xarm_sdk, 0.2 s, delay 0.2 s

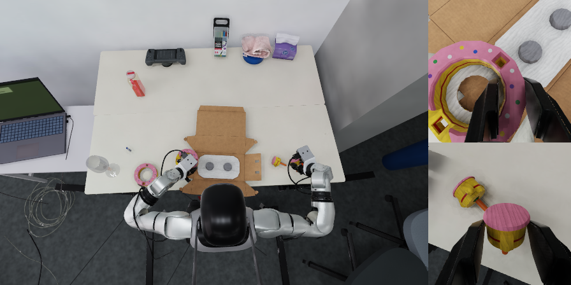R 228 -341 82, 45 21 -86, 37 -93 -4, 39. L 234 107 68, 41 -52 -75, -78 -62 0, 22. Camera 34 27 1016, 31 -1 -95, -4 -100 0
right.set_servo_cartesian([227.9, -340.5, 82.5, -177.6, -30.1, 20.3])
right.set_gripper_position(402)
left.set_servo_cartesian([234.1, 106.6, 68.2, 179.9, -41.4, -51.5])
left.set_gripper_position(225)

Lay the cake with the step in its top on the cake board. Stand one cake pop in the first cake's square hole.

right.set_servo_cartesian([229.4, -320.9, 95.3, -176.1, -40.5, 23.3])
right.set_gripper_position(0)
left.set_servo_cartesian([212.5, 54.9, 68.6, 179.7, -41.6, -50.8])
left.set_gripper_position(0)
